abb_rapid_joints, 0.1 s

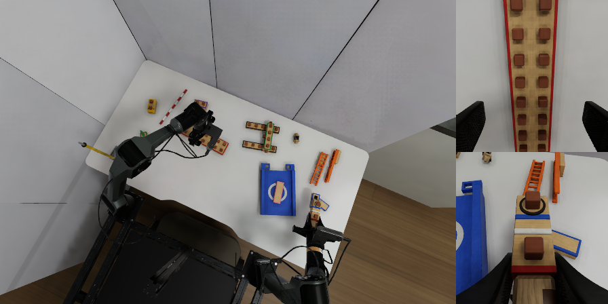R joints -63 99 -19 -79 -55 15, 268 -424 94, 83 14 -54, 17 -98 1, 31. L joints -24 124 -100 0 70 71, 402 138 100, 0 -1 -100, -100 7 0, 89. Camera 153 -96 1151, 20 10 -97, 42 -91 0
T_ROB_R: MoveAbsJ [-62.9,98.9,-18.8,-78.9,-55.3,15.4], vmax, fine, tool0;
T_ROB_R: g_MoveTo 31.1;
T_ROB_L: MoveAbsJ [-24.1,124.2,-100.0,-0.4,70.2,70.7], vmax, fine, tool0;
T_ROB_L: g_MoveTo 88.6;

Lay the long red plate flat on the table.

T_ROB_R: MoveAbsJ [-78.0,104.1,-18.3,-78.8,-57.7,9.1], vmax, fine, tool0;
T_ROB_R: g_MoveTo 0.0;
T_ROB_L: MoveAbsJ [-23.9,124.3,-99.8,-0.1,69.5,70.5], vmax, fine, tool0;
T_ROB_L: g_MoveTo 89.6;
